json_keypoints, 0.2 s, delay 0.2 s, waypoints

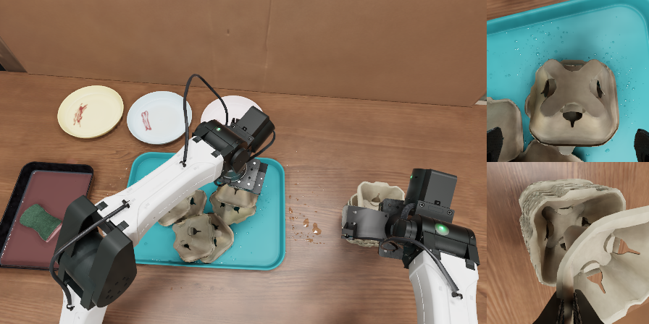R 292 -325 178, 40 -14 -91, 91 -5 41, 8. L 399 -13 126, 26 -4 -97, -20 -98 -1, 86. Camera 51 -42 847, 47 2 -88, 7 -100 2
{"right": {"points": [243.9, -308.7, 287.2, 278.8, -324.6, 172.6, 304.2, -326.0, 184.0]}, "left": {"points": [367.5, -8.2, 242.2, 387.9, -65.4, 125.8, 409.2, 38.7, 126.9]}}

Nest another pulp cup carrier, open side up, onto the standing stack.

{"right": {"points": [242.1, -310.4, 285.0, 281.5, -326.7, 172.3, 299.7, -327.4, 180.6]}, "left": {"points": [366.7, -9.4, 241.5, 387.5, -66.7, 125.2, 408.3, 37.8, 126.2]}}
